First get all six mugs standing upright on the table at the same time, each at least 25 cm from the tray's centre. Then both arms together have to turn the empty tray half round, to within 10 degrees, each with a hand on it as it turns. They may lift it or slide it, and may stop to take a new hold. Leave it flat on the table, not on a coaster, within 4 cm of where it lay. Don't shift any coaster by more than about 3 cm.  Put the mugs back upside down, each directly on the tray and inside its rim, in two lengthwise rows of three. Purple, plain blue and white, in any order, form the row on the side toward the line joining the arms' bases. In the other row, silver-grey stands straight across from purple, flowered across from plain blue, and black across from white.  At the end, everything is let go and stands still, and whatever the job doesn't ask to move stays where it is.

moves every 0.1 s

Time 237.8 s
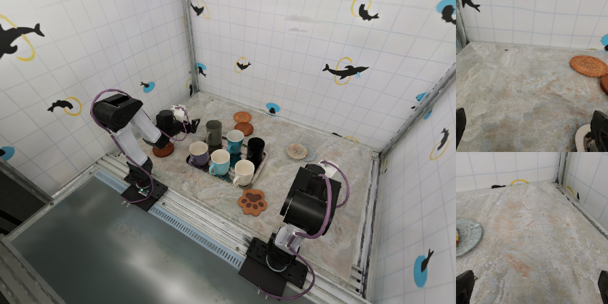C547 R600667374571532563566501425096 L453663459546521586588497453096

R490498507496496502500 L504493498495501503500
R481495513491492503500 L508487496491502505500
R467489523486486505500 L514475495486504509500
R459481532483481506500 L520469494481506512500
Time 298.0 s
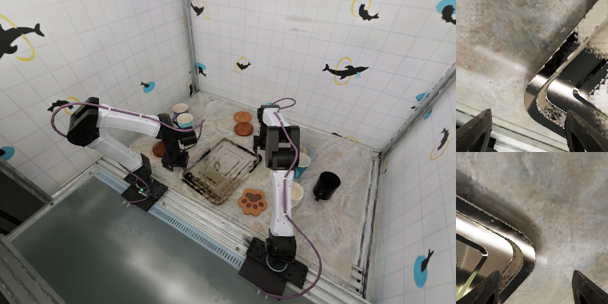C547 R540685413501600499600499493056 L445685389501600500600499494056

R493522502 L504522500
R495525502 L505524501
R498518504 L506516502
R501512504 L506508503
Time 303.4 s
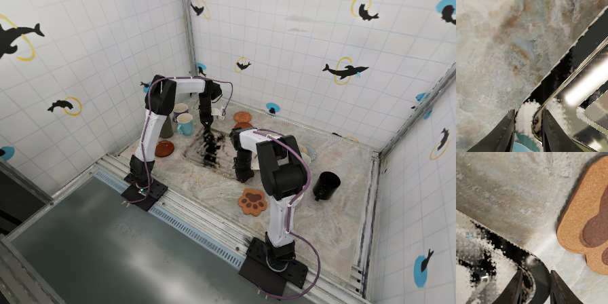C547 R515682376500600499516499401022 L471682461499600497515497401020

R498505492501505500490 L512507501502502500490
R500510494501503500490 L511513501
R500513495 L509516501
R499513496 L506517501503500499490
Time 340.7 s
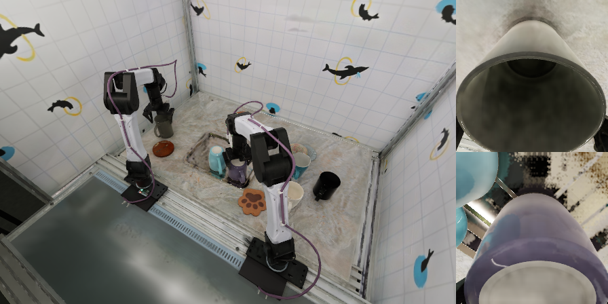C547 R510677391500600499596500528083 L414669455500600493600499495095

R498503505 L502509518507501499500
R499503504 L502503516506501499500
R499503503 L501502513505501499500
R499503503 L501502511504501499500
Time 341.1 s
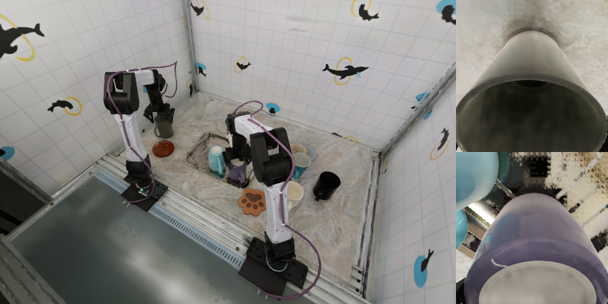C547 R510677391500600499596500528083 L414671457500600497600499495095

R499503503 L501502510503501499500
R499503503 L501502508
R499503502 L501501505
R499502501 L501500504
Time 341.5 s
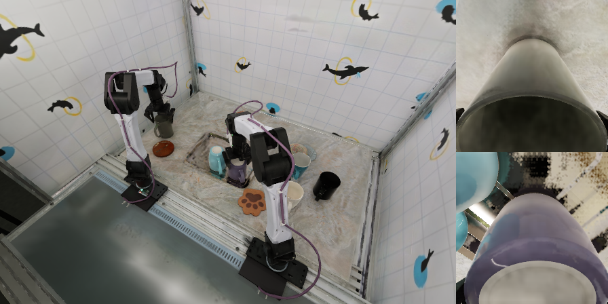C547 R510677391500600499596500528083 L414671459500600498600499494095

R500502501 L501499503
R500502501 L501499502
R500502501 L501499502
R500502501 L500498502
R499502501 L500498501
R500502501 L500498502
R500502501 L500498501
R500502501 L500498501
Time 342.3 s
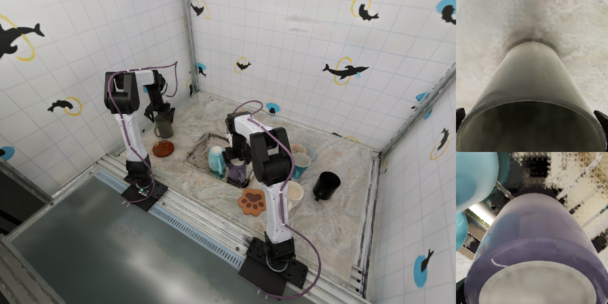C547 R510677391500600499596500528083 L414671459501600499600499494095

R500502500
hold
R500502499
R500502499499500500514 L500500499500499500468
R500502499499500500514 L500500499500499500468
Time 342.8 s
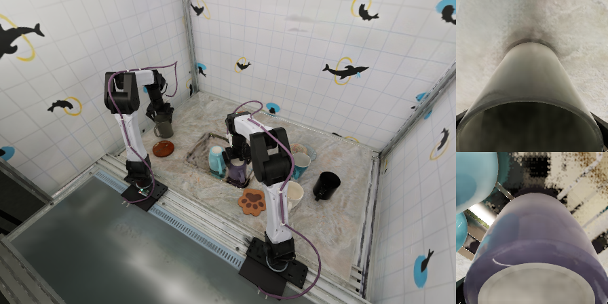C547 R510678392500600499596500528090 L414671459501600499600499494080

R500501499499500500511 L500500499500499501484
R500496499 L500500499500499500485
R501493499 L500500499500499500485
R501493499
R501493499
R500493499
R500479499 L500485499
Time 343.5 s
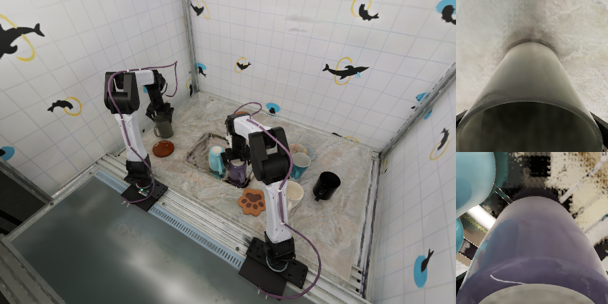C547 R510679392501600498596500528096 L414671459501600499600499494080

R501465499 L500471499
R501451498 L507455497503498497490
R502444494 L515446494506496494490
R506445490501505504500 L533450483510492485490
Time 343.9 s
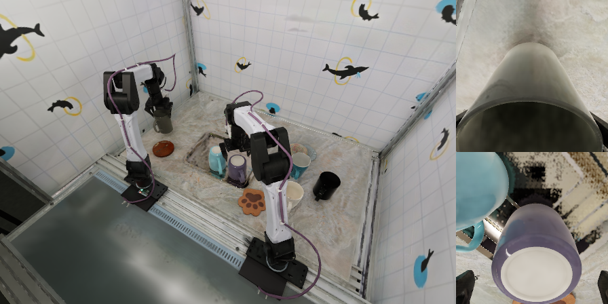C547 R509668396499600502596500528096 L414664461501600501600499496080

R510450488502511509500 L549452475515489476490
R514465488504518516500 L564454471517489468490
R514474494508523522500 L571460473517489463490
R512484499510525527500 L575463481514491459490
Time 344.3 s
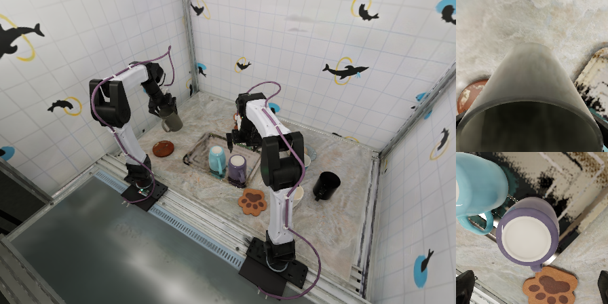C547 R515655393487599509599511512096 L430652449525596516596474507080

R507488506513524530500 L578463487513494456490
R503487515516523532500 L581460489511498453490
R502485519518522534500 L583457488509502451490
R501481522520520535500 L585455486507506450490
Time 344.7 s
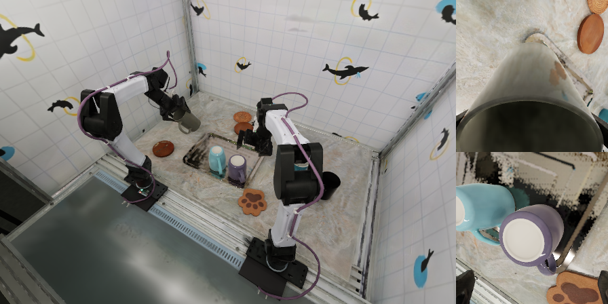C547 R520654393466591524592537488096 L450649442555581521581442511080

R502478523521518536500 L586453485505510449490
R503475524522515537500 L586452483503514450490
R505472524523513538500 L585449482503517450490
R507468523525510539500 L583447480502521450490
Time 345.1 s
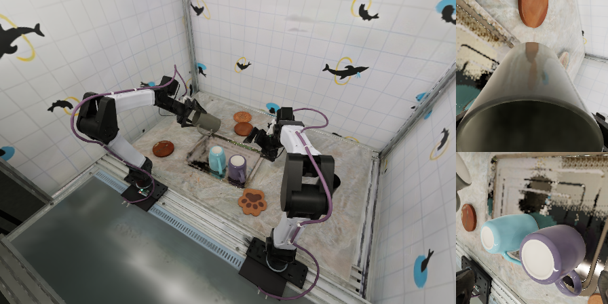C547 R525652396447572545571567478096 L472647436582556512555418513080

R508465523526507540500 L581446478501524451490
R510460522528502539500 L579449477499529455490
R513456521529497538500 L575451473499533458490
R517452520530489536500 L571451469499538462490
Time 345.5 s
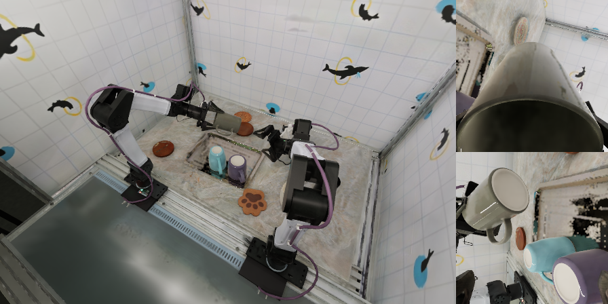C547 R531646403432538563538591486096 L495646432595529490530406519080

R520455518530483533500 L567450464500541465490
R519463512525478524500 L555448467504538470490
R516467504521475516500 L541442471508534473490
R508471497518479508500 L520443478512524477490
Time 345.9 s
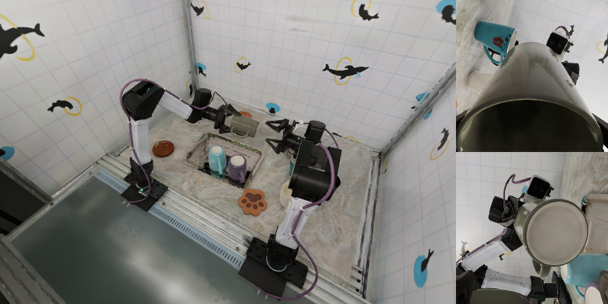C547 R539640410419506559511599504096 L513643426592509461519405523080

R501474493515485501500 L508453483513516481490
R495479490512490497500 L500466486511511486490
R496486492509493497500 L500473488510508488490
R497491495507495497500 L501476490510507489490
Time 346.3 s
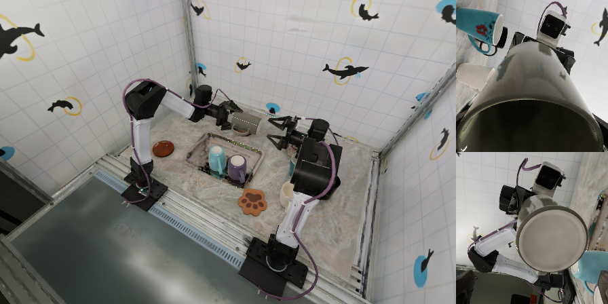C547 R539635409414501552508599512096 L513638424589504455514403521080

R498493496506496497500 L501478491510506489490
R499496498505498497500 L501481493510505491490
R500498499504499498500 L501484496508503492490
R500499500503500498500 L501489499506501494490
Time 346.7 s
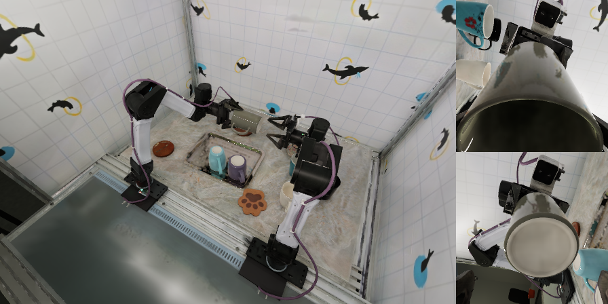C547 R538633408413500549509598515096 L514635422587501450509401515080

L501493501505500496490
L501497501
L501499502
hold
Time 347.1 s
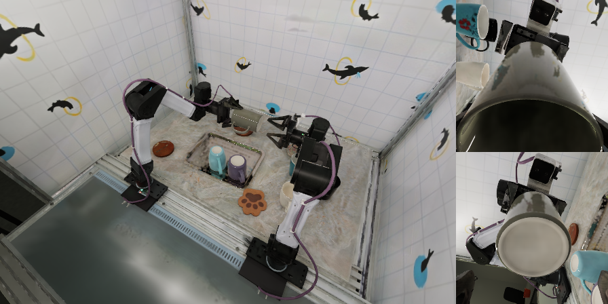C547 R538633408413500549511598518096 L514633422586500450506401511080

hold
hold
hold
L501502501
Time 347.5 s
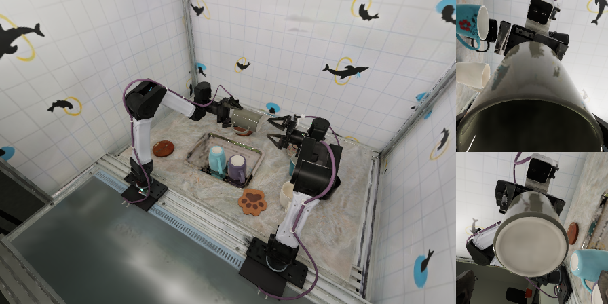C547 R539634408413501549510598517096 L514633422586500450506401510080

hold
hold
hold
hold
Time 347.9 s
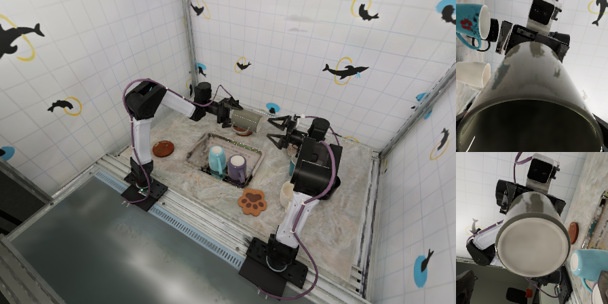C547 R539634408413501549510598516096 L514634422586500450507401511080

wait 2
R489499505
R477499510
R467499517
R460499521
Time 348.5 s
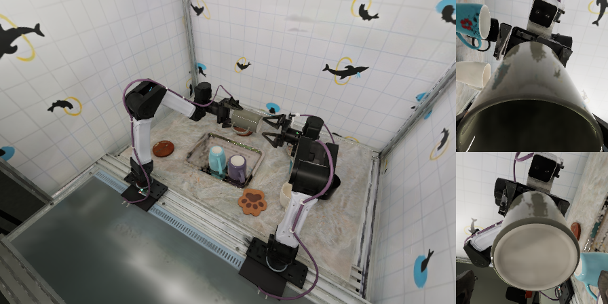C547 R532633410412501548510598517096 L514634421586500450507401511080

R463500523
R469504524499503501500
R482508519498504501500
R491509514499503501500
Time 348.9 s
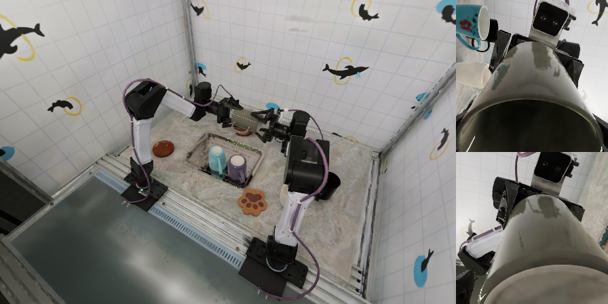C547 R523631415412501548511598518096 L514633422587500450507401511080

R497509509498502501467
R498510507498501501467
R497506505500500500482 L499503499
R497504504501499500486 L499503499
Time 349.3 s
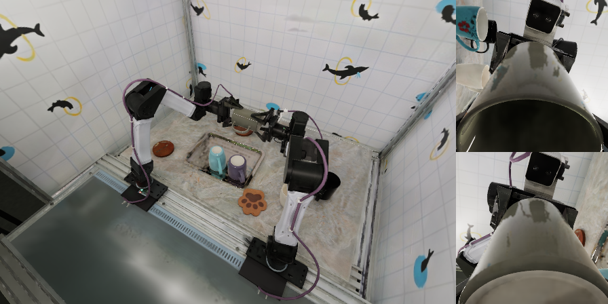C547 R523633416413501550511598516078 L514633422587500450506401510080

R497504504501499500486 L499503499
R497504503501499500486 L499503499
R497504502 L499503498498500501517
R497503501 L499502497498500501517
